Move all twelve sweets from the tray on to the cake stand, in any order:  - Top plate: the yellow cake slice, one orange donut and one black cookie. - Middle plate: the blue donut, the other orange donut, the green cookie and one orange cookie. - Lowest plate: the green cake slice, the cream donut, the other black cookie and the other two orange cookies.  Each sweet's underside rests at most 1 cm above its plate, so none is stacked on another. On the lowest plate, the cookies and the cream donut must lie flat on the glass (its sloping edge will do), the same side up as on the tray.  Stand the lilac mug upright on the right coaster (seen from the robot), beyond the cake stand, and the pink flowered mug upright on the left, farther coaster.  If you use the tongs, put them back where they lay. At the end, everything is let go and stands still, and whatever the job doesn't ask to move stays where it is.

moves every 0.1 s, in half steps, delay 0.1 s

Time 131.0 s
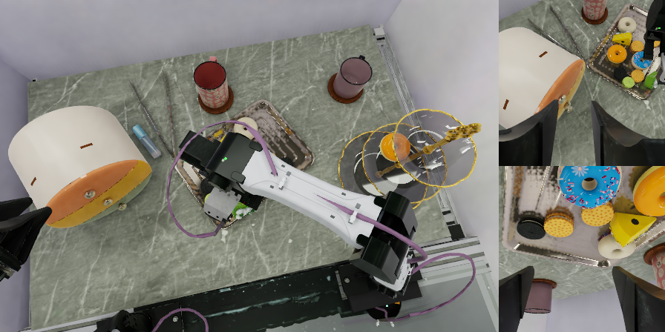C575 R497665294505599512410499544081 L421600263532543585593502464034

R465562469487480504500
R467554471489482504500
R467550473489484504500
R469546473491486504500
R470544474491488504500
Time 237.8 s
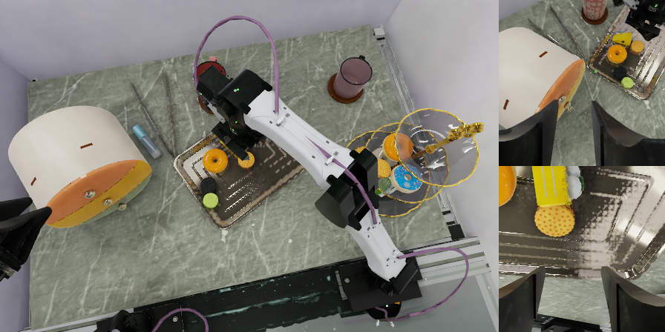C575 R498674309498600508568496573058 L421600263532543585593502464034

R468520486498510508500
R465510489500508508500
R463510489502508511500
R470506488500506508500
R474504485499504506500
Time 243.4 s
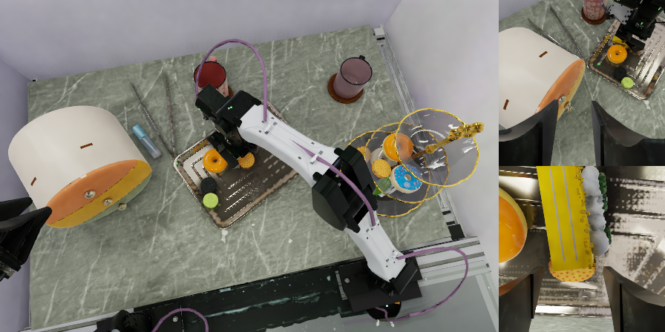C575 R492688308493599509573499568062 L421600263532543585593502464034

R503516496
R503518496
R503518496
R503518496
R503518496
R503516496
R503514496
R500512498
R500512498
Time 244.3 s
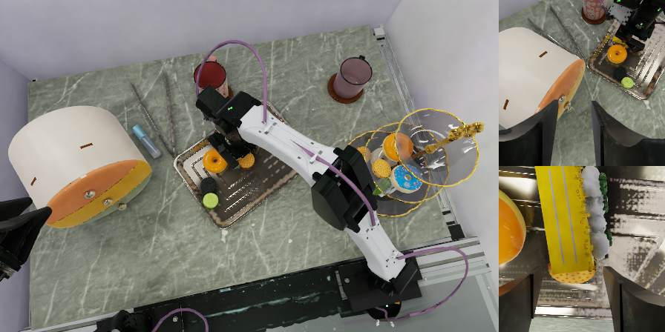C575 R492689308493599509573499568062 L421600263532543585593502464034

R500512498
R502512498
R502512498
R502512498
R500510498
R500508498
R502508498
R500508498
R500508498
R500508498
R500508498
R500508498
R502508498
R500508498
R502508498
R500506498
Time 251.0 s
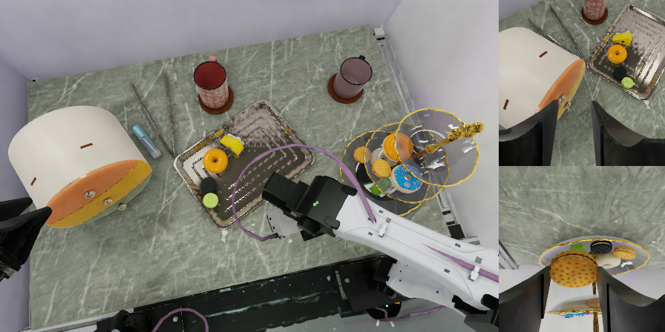C575 R547667269523597510462499593046 L421600263532543585593502464034

R569502503499454484500
R560512528500468488500
R556522550500478490500
R562530559500486490500
R553526553502484490500
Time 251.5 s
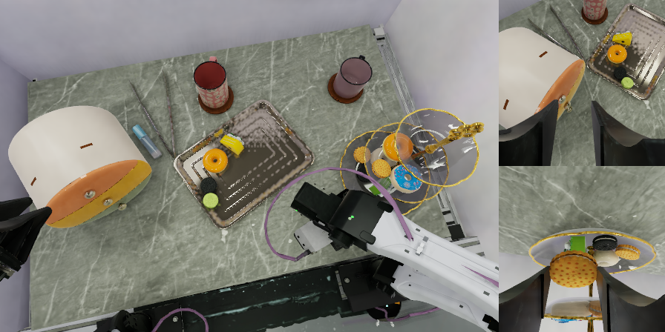C575 R561670269525596513445503584046 L421600263532543585593502464034

R534524543503484493500
R526524536503484494500
R523524529503488494500
R519522526503492494500
R516516523503492494500
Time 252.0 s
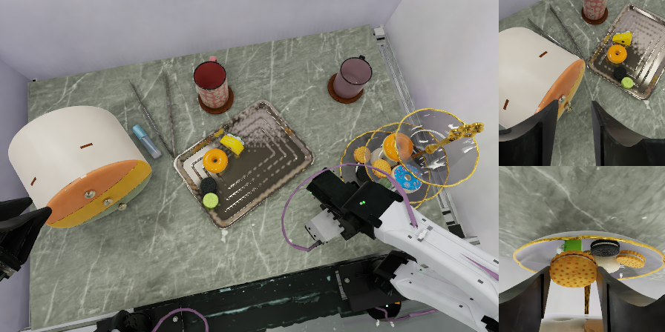C575 R567677274526596514442504582046 L421600263532543585593502464034

R516514522501494494500
R517514518502494492500
R520514514500496492500
R520516512500496490500
R520512512498496489500
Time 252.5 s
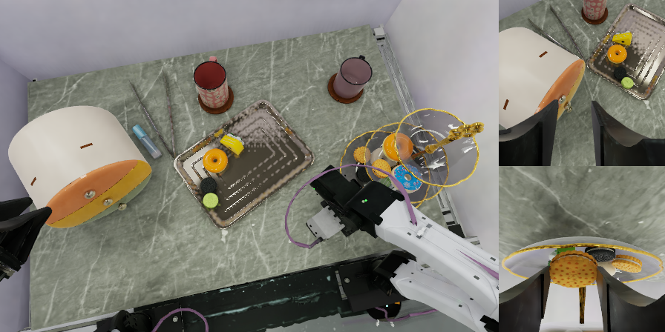C575 R568680277524596516441501581046 L421600263532543585593502464034

R518508510498496489500
R515504507498496491500
R515502505498498491500
R516502503498498489500
R516502503498498489500
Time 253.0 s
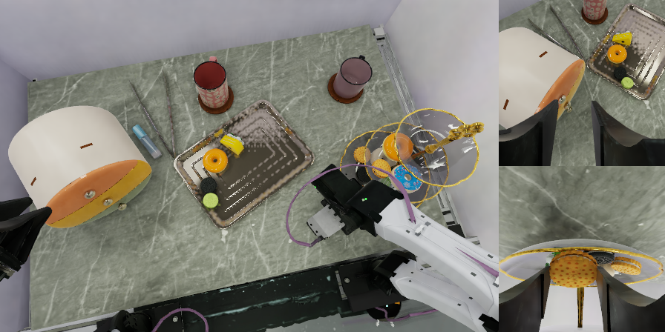C575 R568681278524596517440501580046 L421600263532543585593502464034

R516502503498498489500
R516502503498498491500
R516500503498498491500
R516502503498498489500
R516502503498498489500
R516502503498498491500
R516502503498498491500
R516502503498498489500
R516502503498500489500
R516502503498500491500
R516502501498500491500
R516502501498498489500
R516502501498500489500
R516502501498500491500
R516500503498500491514
R516500501498498489514
R516500501498500489512
R516500501498500489500
R507480493496498491500
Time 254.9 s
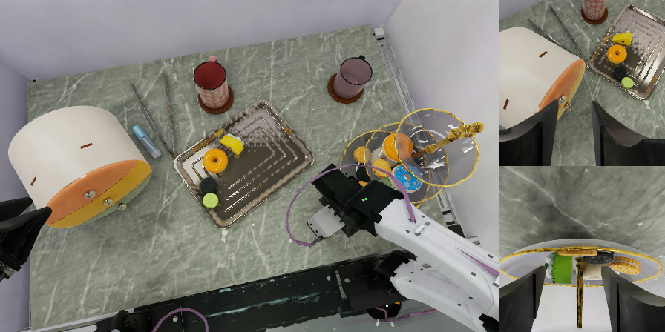C575 R568681278524596517440501580058 L421600263532543585593502464034

R498458487496498491500
R476434465496500491500
R451414450499500494500
R437422445502510498500
R442440444504524503500
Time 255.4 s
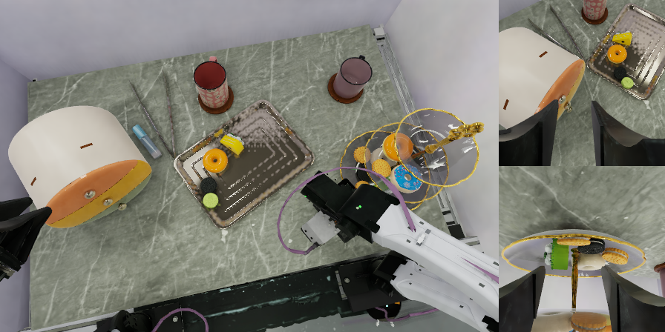C575 R561673274523596519436500577058 L421600263532543585593502464034

R464462456502530502500
R464478477505538507500
R461486492508542514500
R447488508512546521500
R436490516513546527500
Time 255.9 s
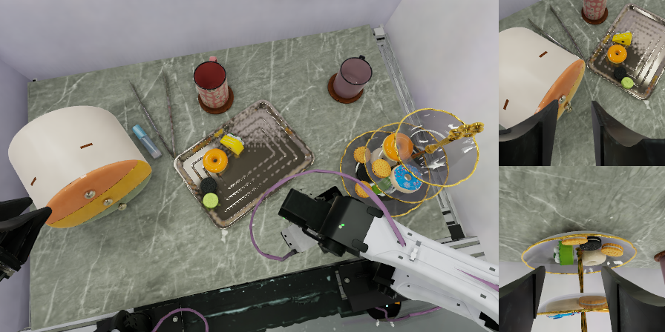C575 R550667269519596520449492586058 L421600263532543585593502464034

R428492523517546530500
R423492528516546532500
R421494531516544534500
R418494533516544534500
R415494536517546536500
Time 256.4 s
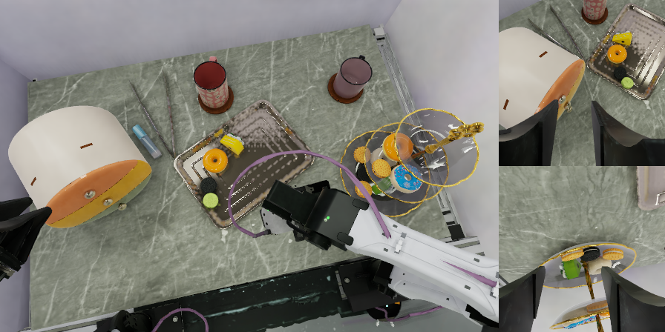C575 R539666272508596525475477594058 L421600263532543585593502464034

R413494538517546536500
R411496540517546536500
R408496541517544536500
R408496545519546536500
R407496549519546536500
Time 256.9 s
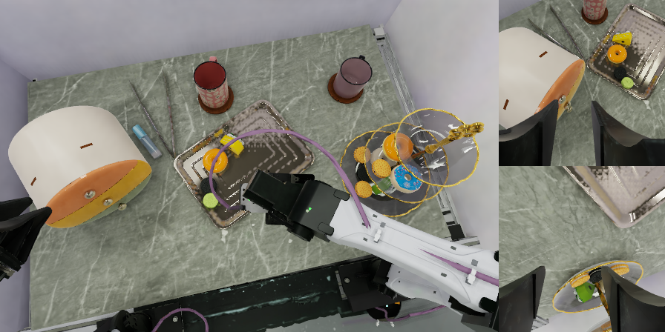C575 R525667277497595532505468595058 L421600263532543585593502464034

R406494551521546537500
R404494553521546537500
R406496553521546537500
R404496553523548537500
R408498555523548537500
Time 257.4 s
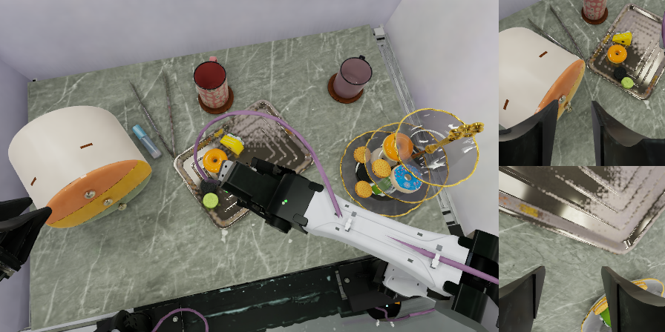C575 R510669283488590541535465587058 L421600263532543585593502464034

R408496555523548539500
R409496558523548539500
R411494560524548541500
R411490560524548541500
R415490559524548541500
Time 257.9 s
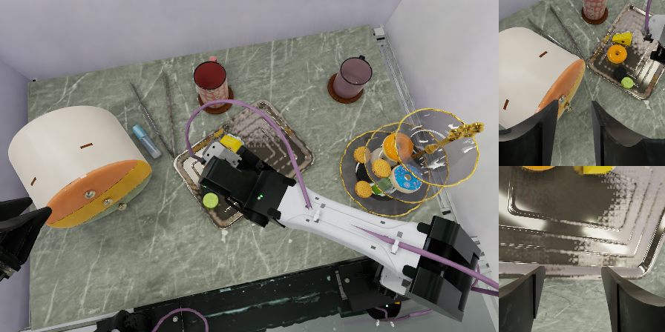C575 R497671289483584552559467573058 L421600263532543585593502464034

R417484561526548542500
R421482562526548544500
R425480563526546544500
R428476563526546544500
R430478564526544544500
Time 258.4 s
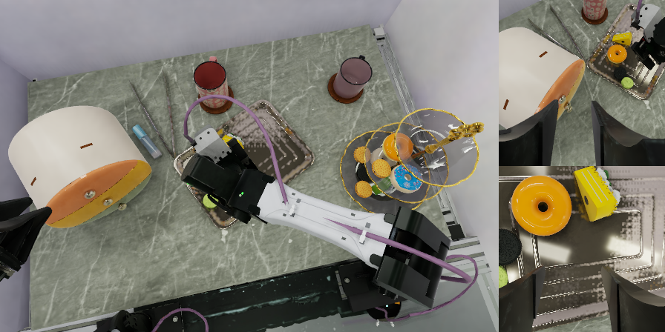C575 R484672297481574565583477551058 L421600263532543585593502464034

R437478561524542541500
R449480551522534535500
R459488545521528529500
R466494538518524524500
R471498535517520520500
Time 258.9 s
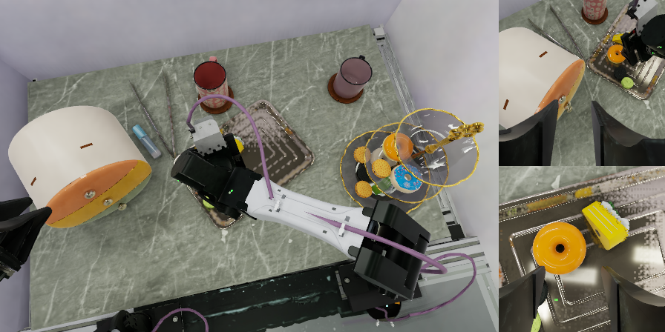C575 R476672303481565574594490533058 L421600263532543585593502464034

R475502532515518517500
R478504530513516515500
R480506529514516513500
R484510528512514511500
R487510524513514509500
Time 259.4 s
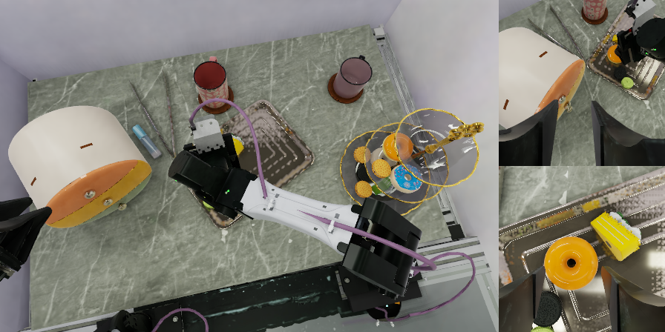C575 R472673305480560577596498527058 L421600263532543585593502464034

R492504521511510506500
R496502520509510504500
R499502516508508502500
R501504515508508500500
R501504515508508500500
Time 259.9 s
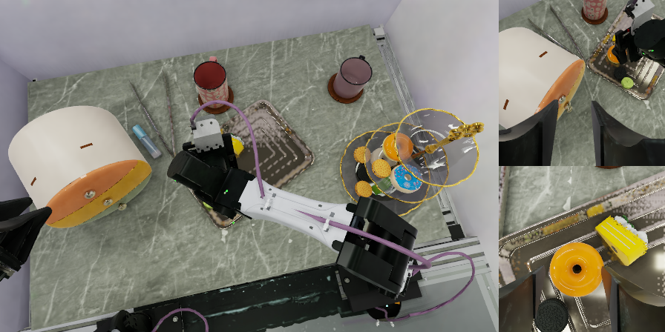C575 R471674306479559578597501525058 L421600263532543585593502464034

R501506515508508500500
R501506515509506498500
R501506515509506498500
R503506515507506497500
R504508513507506497500
R504508513507506497500
R504508513507506497500
R504508513507506497500
R504508513507506497500
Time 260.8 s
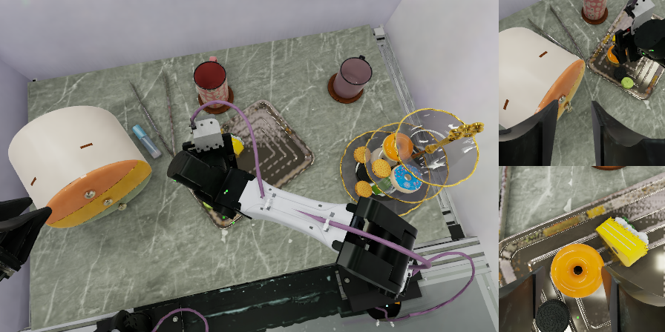C575 R471673307479558579597501524058 L421600263532543585593502464034

R504506513507506497500
R502504509505504497500
R501500506
R499496504
R497494504
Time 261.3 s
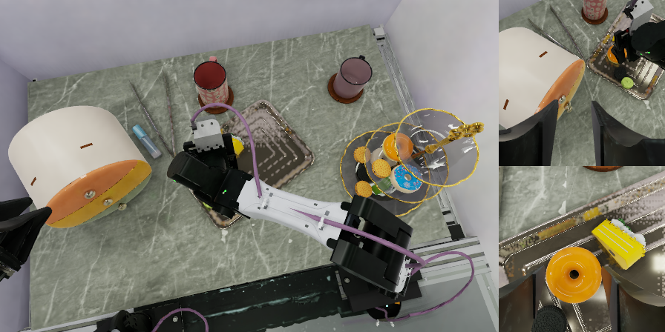C575 R471675308482557580598499522058 L421600263532543585593502464034

R497494504
R497496504
R497496504
R497496504
R497496504
R497496504
R497496504
R498494502
R498494502
R498492502
R496494501
R496492501502500502527
R496492501502500502527
R496512501502500502519
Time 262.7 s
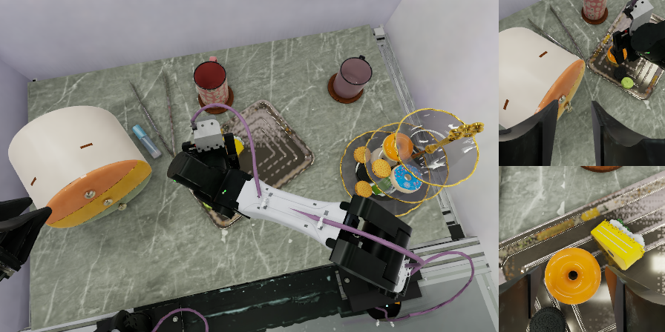C575 R471675308483556581598499522075 L421600263532543585593502464034

R496530501
R498536500
R503546496
R505540497
R500534498
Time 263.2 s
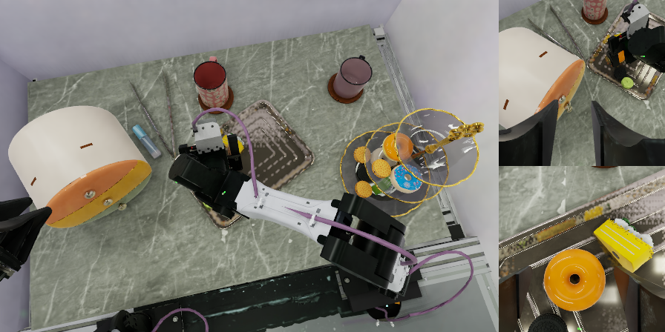C575 R471680309482556581598499521085 L421600263532543585593502464034

R500528498
R500526498
R503526496
R505526497
R505526495
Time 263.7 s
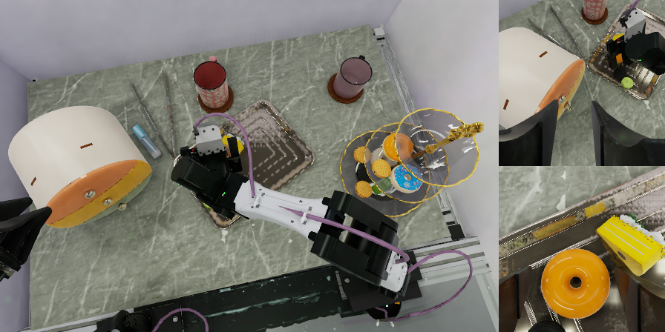C575 R470684309482555581598500521085 L421600263532543585593502464034

R505520495
R505514497
R505510497
R505508495
R505508495
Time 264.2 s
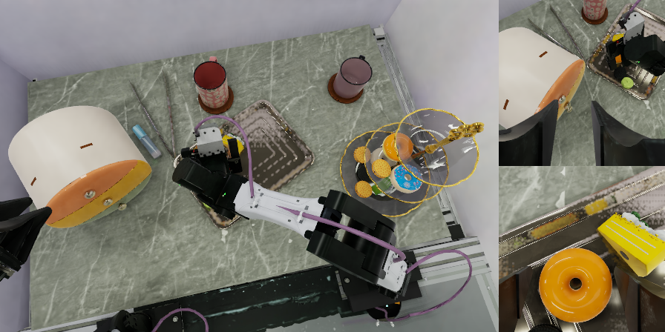C575 R470686309482555582598501521085 L421600263532543585593502464034

R507508495
R507508495
R507508495
R507508495
R507508495
R505508495
R503504496
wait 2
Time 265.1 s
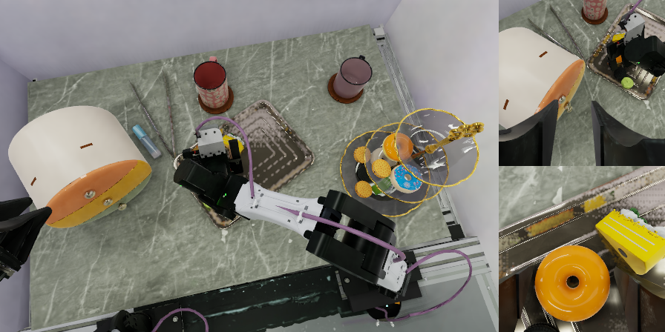C575 R471687308482555581598500521085 L421600263532543585593502464034

hold
R500500498500500500494
R500500498500500500494
R500500500500500500488
R500498500500500500488
R500498502500500500488
R500498502500500500488
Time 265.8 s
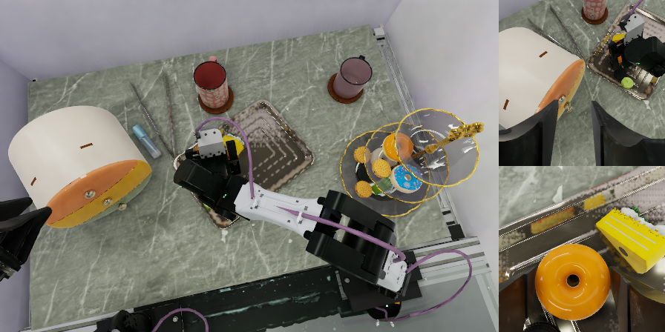C575 R471687308482556581598499522070 L421600263532543585593502464034

R500498502500500500488
R500498502500500500488
R500498502500500500494
R500474502500500500494
R500448502500500500494
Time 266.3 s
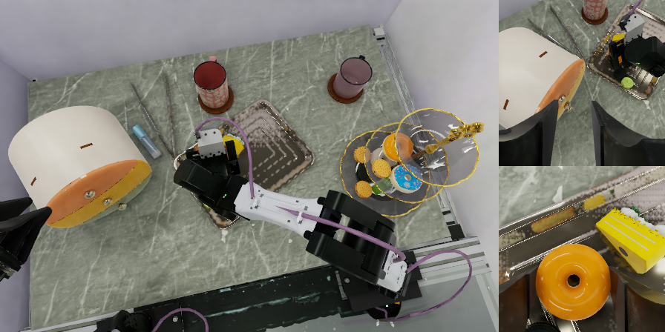C575 R471687308482556581598499522068 L421600263532543585593502464034

R512408502498504500504
R522368502498508502500
R552346504499522506500
R543362508502522511500
R570374508500532510500
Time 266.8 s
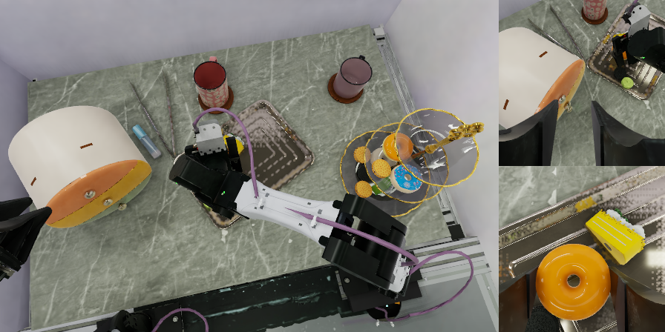C575 R474677307486558580598497519068 L421600263532543585593502464034

R596398511498540508500
R624404512495548507500
R636390514498554512500
R640382513501554515500
R639382507503554515500
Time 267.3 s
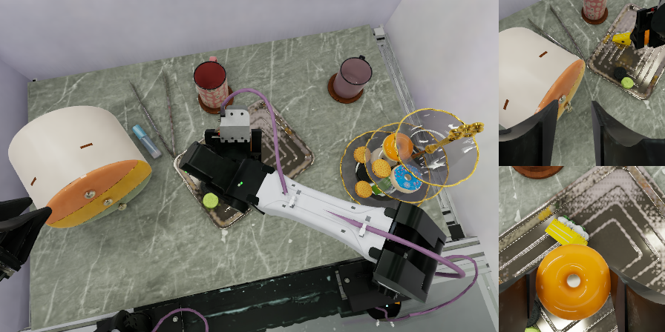C575 R489662308502560580600500497068 L421600263532543585593502464034

R640386503503554515500
R642390501506552513500
R645392500506552513500
R635402498506548513500
R623410496506544511500
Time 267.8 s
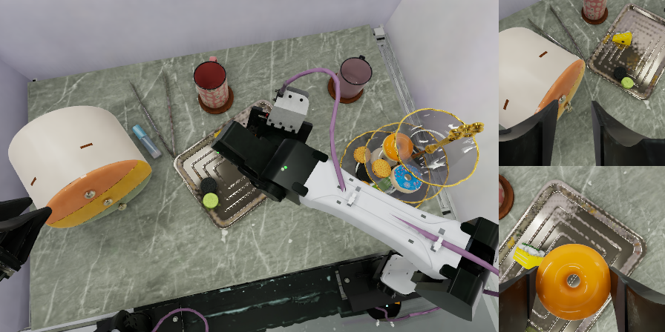C575 R512646309521560577595507469068 L421600263532543585593502464034

R609420493506538511500
R608426491506536509500
R608426491508536510500
R608426491510536510500
R608426489511536508500
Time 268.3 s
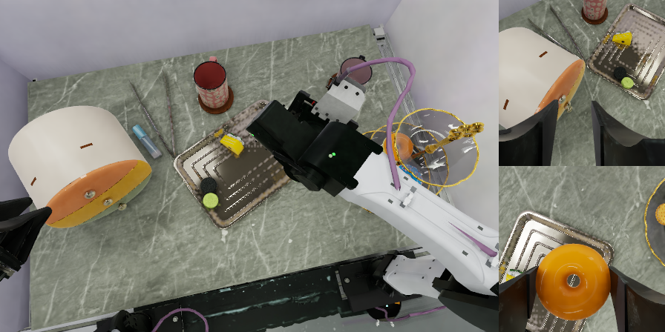C575 R529637309534561572585513449068 L421600263532543585593502464034

R609428487511536508500
R607430486511536508500
R609432483513536509500
R612434479513536507500
R609438476513534507500
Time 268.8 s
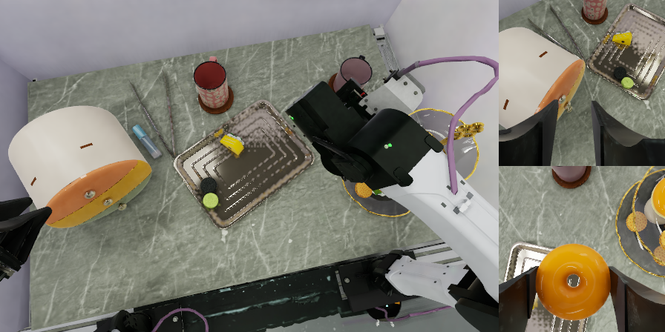C575 R546628309544560567573519434068 L421600263532543585593502464034

R609442472513534505500
R608444470513534505500
R604448469513534505500
R607460464513534505500
R603472461514534503500
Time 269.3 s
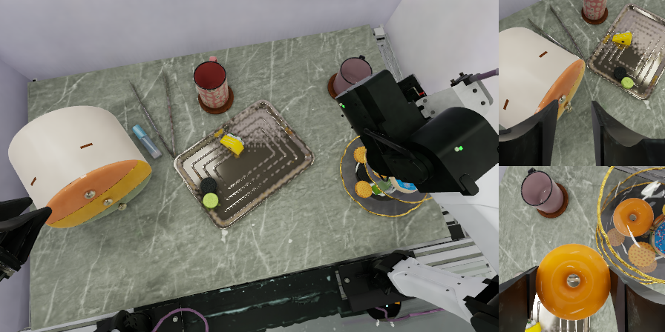C575 R563621306554558561558527423068 L421600263532543585593502464034

R596484460512532502500
R574492466508524500500
R552510475504516499500
R534522482503510496500
R527526487502508498500
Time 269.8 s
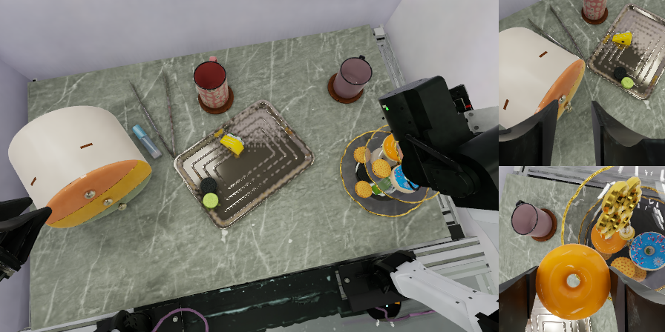C575 R575619301561556556546533418068 L421600263532543585593502464034

R522518492504508499500
R521510496506508499500
R520508494506506499500
R520508494506506499500
R522506492506506499500
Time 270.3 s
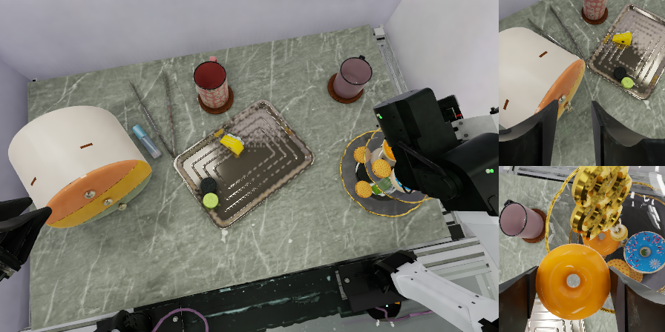C575 R577625301562556555545532417068 L421600263532543585593502464034

R520510492502506498500
R516510491
R512510490
R510508490
R510508490
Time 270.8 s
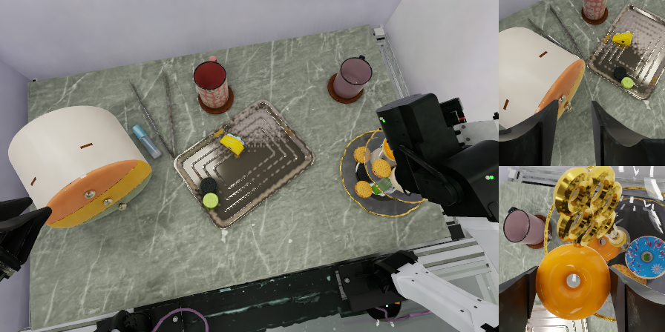C575 R578626301563554556543535417068 L421600263532543585593502464034

R510508490
R510508490
R508508489
R508508489
R508508489
R508508489
R508508489
R508508489
R508508489
R506506491
R503506493
R501504494
R501504494
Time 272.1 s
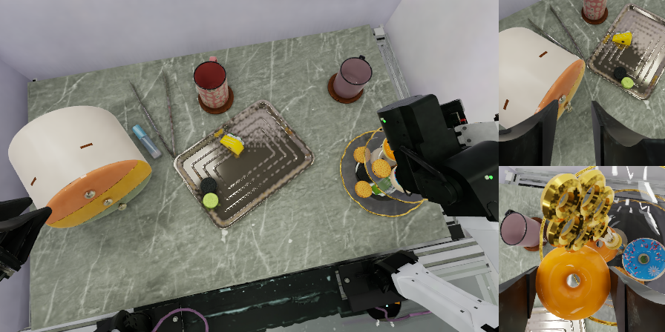C575 R579626300564553555543534416068 L421600263532543585593502464034

R499502494
R499502494
R499502496
R499502496
R499502496
R497502495
R497502495
R497502495
R499502496
R499500496500498502514
R497500495500498502514
R498500498500500502512
R498494500
R496470501
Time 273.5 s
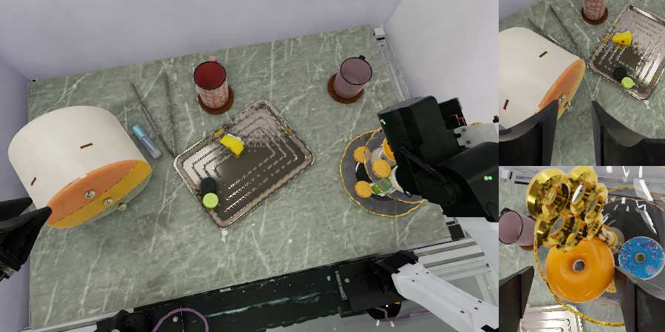C575 R580627299564555554542533416081 L421600263532543585593502464034

R495446503502498502500
R473420511502488502500
R453408519500478500500
R431434521493464495500
R417462520487454491500
